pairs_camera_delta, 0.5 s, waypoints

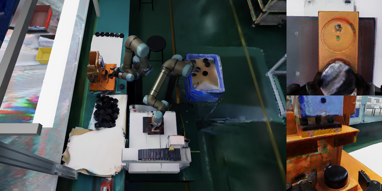R -370 -256 2126, -81 -27 52, 50 -77 39, 73. L 121 301 1915, 0 45 89, 100 0 0, 61. Camera 1963, 0 -45 -89

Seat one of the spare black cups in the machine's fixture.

R: position x=+0 y=+0 z=+0 rotation rx=+0.0 ry=+0.1 rz=+0.0 grip=-1 | L: position x=+0 y=+0 z=+0 rotation rx=+0.1 ry=+0.1 rz=+0.0 grip=+13
